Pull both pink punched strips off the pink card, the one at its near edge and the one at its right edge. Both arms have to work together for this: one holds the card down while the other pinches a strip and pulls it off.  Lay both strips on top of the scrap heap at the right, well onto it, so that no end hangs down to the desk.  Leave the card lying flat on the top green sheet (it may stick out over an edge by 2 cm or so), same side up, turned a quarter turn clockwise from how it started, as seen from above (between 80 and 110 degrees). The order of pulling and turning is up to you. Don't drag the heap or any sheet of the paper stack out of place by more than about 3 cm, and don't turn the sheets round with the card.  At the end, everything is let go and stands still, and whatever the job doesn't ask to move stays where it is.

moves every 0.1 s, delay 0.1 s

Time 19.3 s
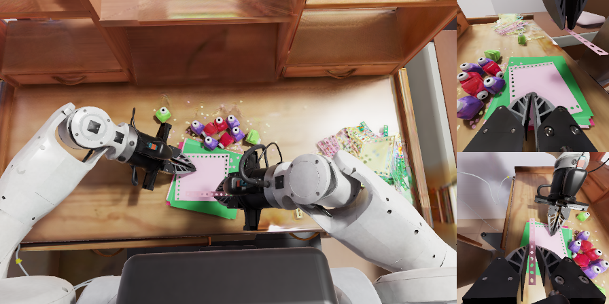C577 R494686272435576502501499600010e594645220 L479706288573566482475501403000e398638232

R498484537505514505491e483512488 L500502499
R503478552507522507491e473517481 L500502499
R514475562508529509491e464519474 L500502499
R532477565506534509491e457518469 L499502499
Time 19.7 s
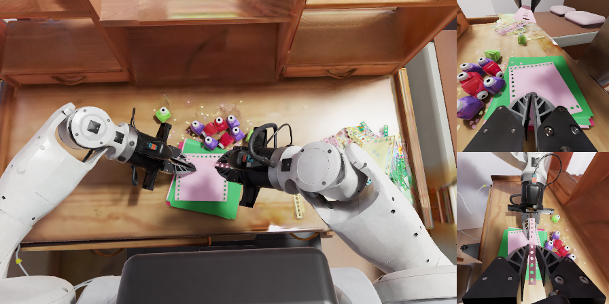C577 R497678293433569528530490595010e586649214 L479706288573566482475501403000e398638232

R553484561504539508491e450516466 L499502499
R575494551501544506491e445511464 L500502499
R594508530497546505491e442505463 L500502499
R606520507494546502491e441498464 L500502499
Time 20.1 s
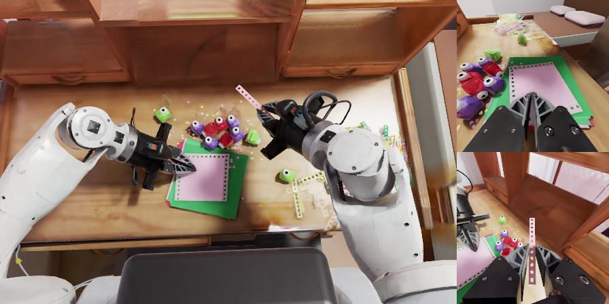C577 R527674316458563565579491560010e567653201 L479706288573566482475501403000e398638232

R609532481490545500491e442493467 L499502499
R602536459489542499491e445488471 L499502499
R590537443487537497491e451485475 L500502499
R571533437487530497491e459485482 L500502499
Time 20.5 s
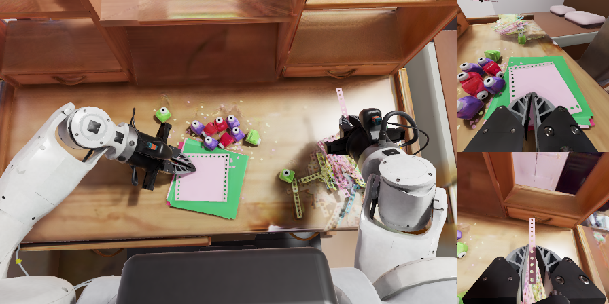C577 R571687305503574568599491506010e548651189 L479706288573566482475501403000e398638232

R550524445490522498491e468488487 L500502499
R528515463493514499491e480492493 L499502499
R510506484497506500491e491497497 L499502499
R502501496 L500502499
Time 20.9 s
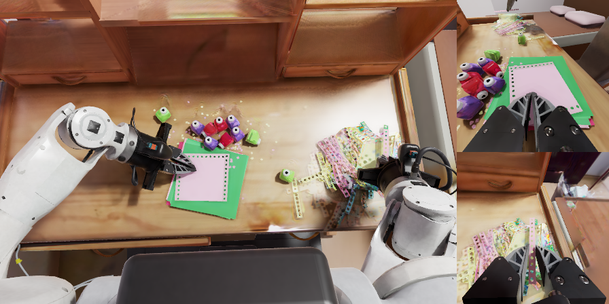C577 R585694290518580558598488486010e539647184 L479706288573566482475501403000e398638232

L500502499
L500502499
L499502499
L499502499
L500502499
L500502499
L500502499
R497503500 L499502499
R493506500 L499502499
R492509500 L500502499
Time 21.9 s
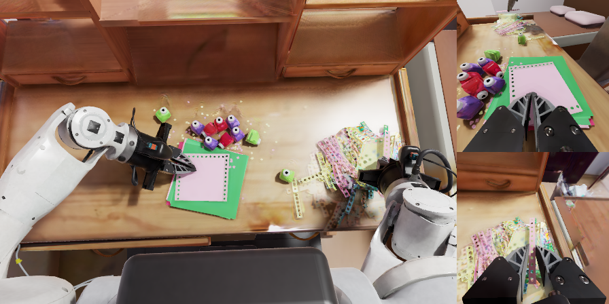C577 R585694290518579558598488486010e538647184 L479706288573566482475501403000e398638232

R494509499 L500502499
R497509499 L500502499
R499509500 L499502499
R500506500499500500514 L499502499
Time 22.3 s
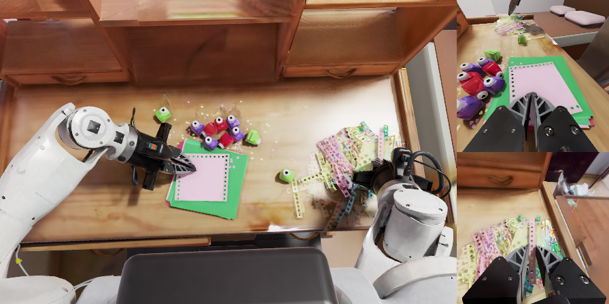C577 R583698290518580558598488486010e536646184 L479706288573566482475501403000e398638232

R499502501500500500510 L500502499
R499500501500500500506 L500502499
L500502499
L499502499
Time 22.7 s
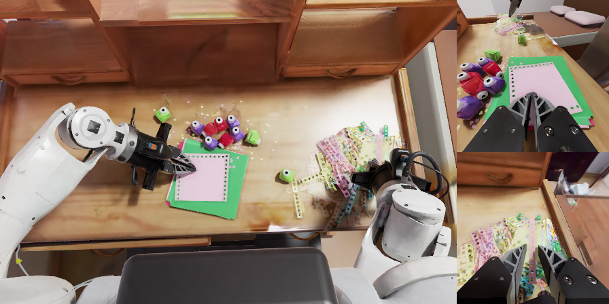C577 R583698290518580558598488486020e536646184 L479706288573566482475501403000e398638232

L499502499
R500494500 L500502499
R500487500 L500502499
R506480511 L500502499
R511478520 L499502499
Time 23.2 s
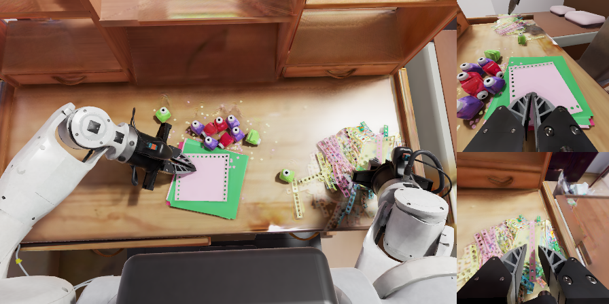C577 R583695290517581556598489486020e536648187 L479706288573566482475501403000e398638232

R516473528 L499502499
R516472529 L500502499
R507481522503501501500 L500502499
R500491513503501501500 L500502499
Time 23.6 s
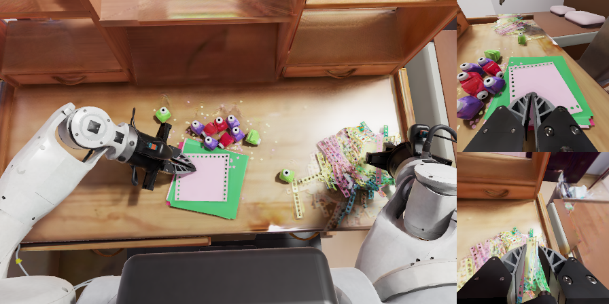C577 R588686300518580557598487487020e537655198 L479706288573566482475501403000e398638232

R500499502 L499502499
L499502499
L500502499
L500502499
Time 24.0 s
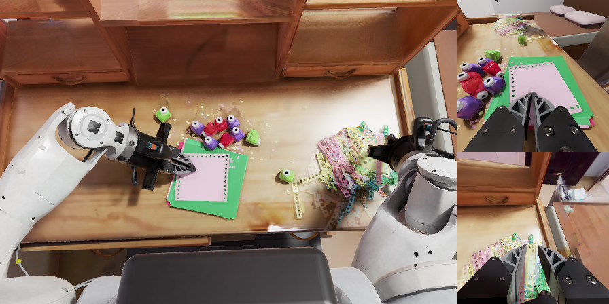C577 R588685300518580557598487486020e537656200 L479706288573566482475501403000e398638232

L500502499
L499502499
Re500499499 L499502499e500500499
L500502499
L500502499
L499502499
L499502499
L500502499
L500502499
L499502499
L499502499
R499499502501499500500e500500500 L500502499
R498497507502496499500e507501499 L500502499
R496493515503492498500e518502498 L499502499
R493490521503487497500e530503498 L499502499
R490488526504483496500e540503498 L500502499
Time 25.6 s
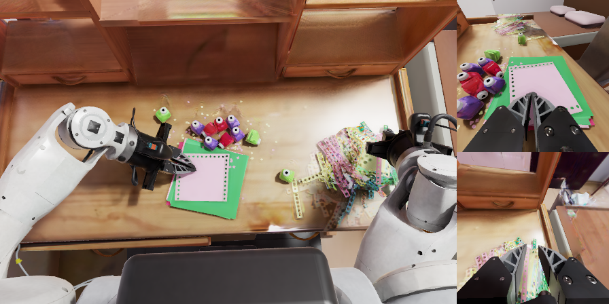C577 R585683306513577562599487496020e543656200 L479706288573566482475501403000e398638232

R485486528504479495500e548500498 L500502499
R482487526503477494500e554497499 L499502499
R477489523502474495500e559493501 L499502499
R475492518500473495500e563487503 L500502499
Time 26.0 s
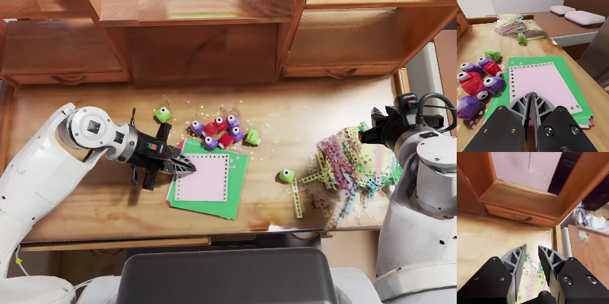C577 R576678316494573568595483527020e562655201 L479706288573566482475501403000e398638232

R473495512498473494500e565481506 L500502499
R473499505497472494500e565475508 L499502499
R475502498495473495500e563469511 L499502499
R480506491492475495500e560464514 L500502499
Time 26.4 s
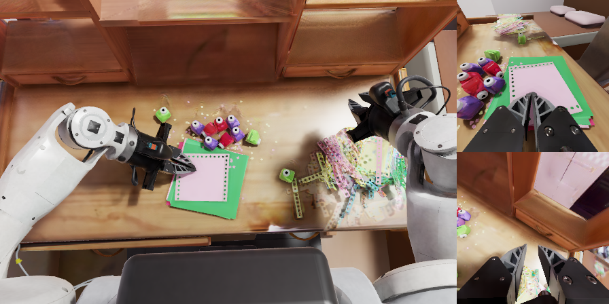C577 R562677318472576559577482561020e586646206 L479706288573566482475501403000e398638232

R484508486491476495500e555460516 L500502499
R489509481490478495500e548458517 L499502499
R494510479490481495500e542457518 L499502499
R497509478490484496500e535457518 L500502499
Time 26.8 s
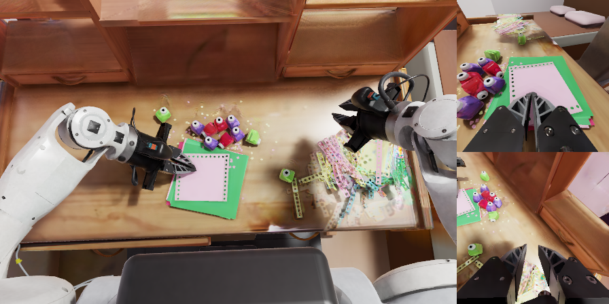C577 R556680311460583538554488583020e605632213 L479706288573566482475501403000e398638232

R502508479490487496500e529460518 L500502499
R504507481490489496500e522464517 L499502499
R505505485492492496500e516470515 L499502499
R505502490495494497500e511477511 L500502499
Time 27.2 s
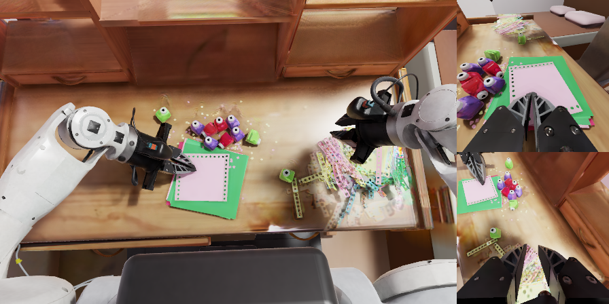C577 R556683303459589520540498591020e614619219 L479706288573566482475501403000e398638232

R504501494497496498500e506486506 L500502499
R502502496e503494503 L499502499
R500501498 L499502499
L500502499
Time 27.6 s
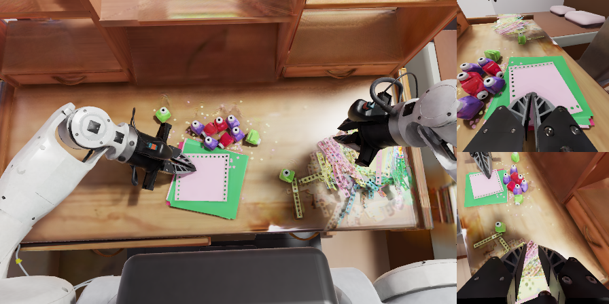C577 R557683302460590516538500593020e616615222 L479706288573566482475501403000e398638232

L500502499
L499502499
L499502499
L500502499
L500502499
L499502499
R498501500e499502499 L499502499
R494502500500499502500e498504500 L500502499
R489503501501497503500e497508501 L500502499
R483504501501495504500e496511503 L499502499
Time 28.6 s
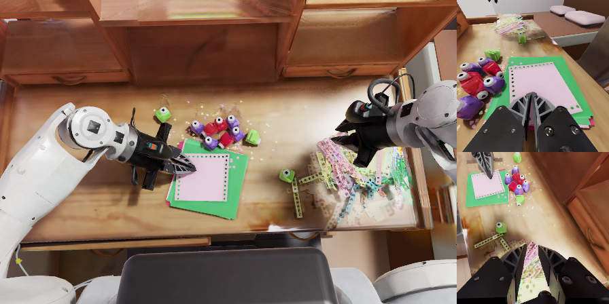C577 R555684302458589515535501594020e615616222 L479706288573566482475501403000e398638232

R476505501502493505500e494515505 L499502499
R470505502503491506500e493517508 L500502499
R463504502503489507500e491520511 L500502499
R458503502503487507500e490522515 L499502499
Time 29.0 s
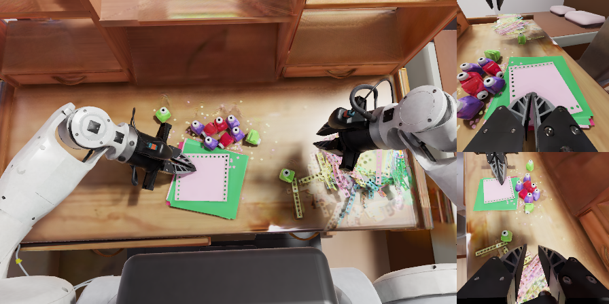C577 R543688300449586510522501598020e612622225 L479706288573566482475501403000e398638232

R452501502505485508500e488522519 L499502499
R447500501506482508500e487522524 L500502499
R444499498506479507500e485521529 L500502499
R443496497507477506500e483519534 L499502499
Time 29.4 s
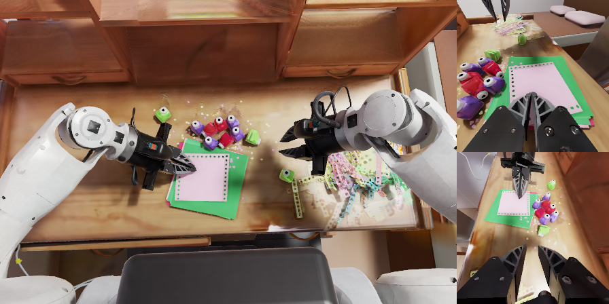C577 R523690296440580499496498600020e607630234 L479706288573566482475501403000e398638232

R443495495508475505500e482516537 L499502499
R445495492509473503500e481512540 L500502499
R450496490510472501500e480508543 L500502499
R456497489511471500500e480503544 L499502499
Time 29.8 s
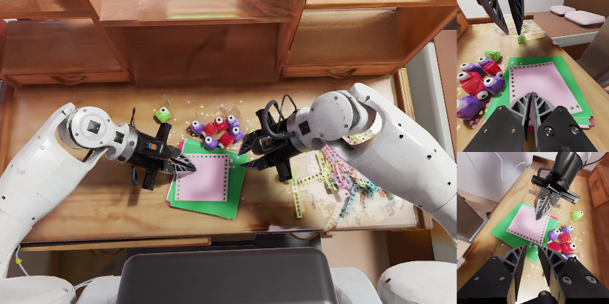C577 R502691289440578483458487590020e600635248 L479706288573566482475501403000e398638232

R464500488511470498500e479498545 L499502499
R473502489511470495500e479493545 L500502499
R482505491512470493500e479489544 L500502499
R490507495513471492500e480486540 L499502499
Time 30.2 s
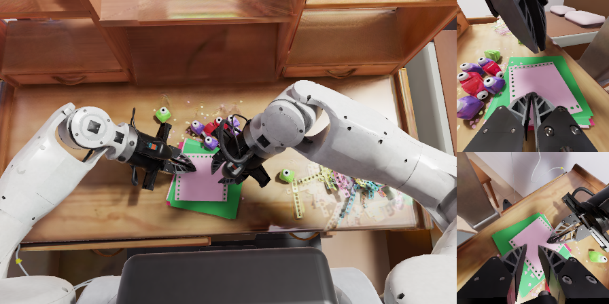C577 R492694281455585471423480561020e591633264 L479706288573566482475501403000e398638232

R498508499512473491500e481483537 L499502499
R504508502511475490500e482481533 L500502499
R510509507511478490500e484480529 L500502499
R512508509510481490500e486480525 L499502499
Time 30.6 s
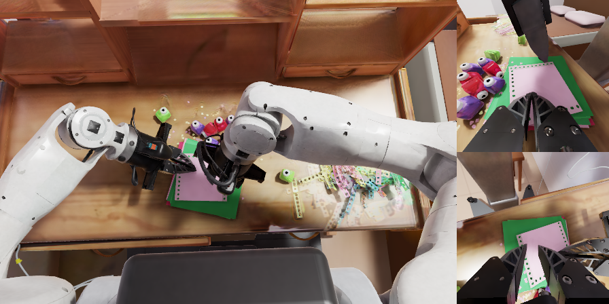C577 R495700279478593472405485527020e584627276 L479706288573566482475501403000e398638232

R514506511509484490500e488482521 L499502499
R512503511508487492500e490485516 L500502499
R509502510506490494500e493488511 L500502499
R505501507503494497500e495493507 L499502499
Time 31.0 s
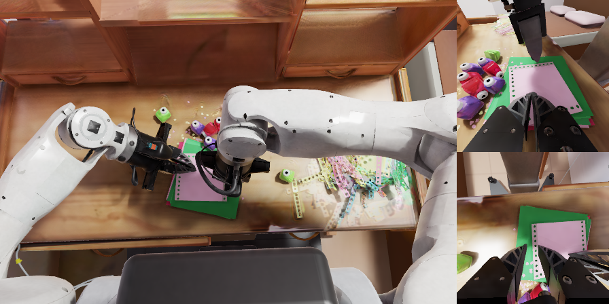C577 R500703282494598479400495507020e580621282 L479706288573566482475501403000e398638232

R501499504e498497503 L499502499
R499499502 L500502499
L500502499
L499502499
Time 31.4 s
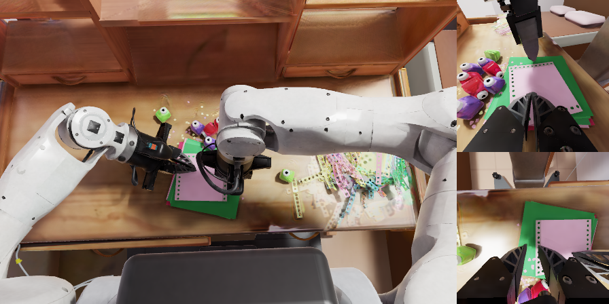C577 R500703283495598480400496505020e579620284 L479706288573566482475501403000e398638232

L499502499
L500502499
L500502499
L499502499
L499502499
R499501500 L500502499
R498501500 L500502499
R497502500 L499502499
R497503500e495491507 L499502499
R497503499e495489508 L500502499
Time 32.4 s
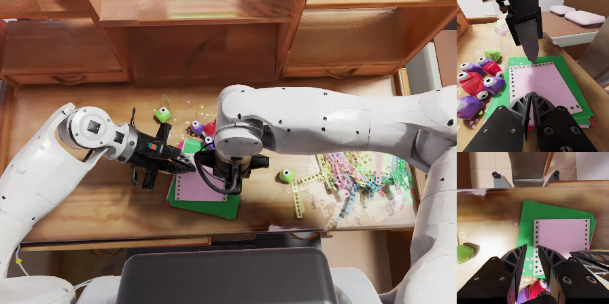C577 R499703283495598479400496505020e578619284 L479706288573566482475501403000e398638232

R498501502 L500502499
R497501502 L499502499
R497503500 L499502499
R497503499 L500502499
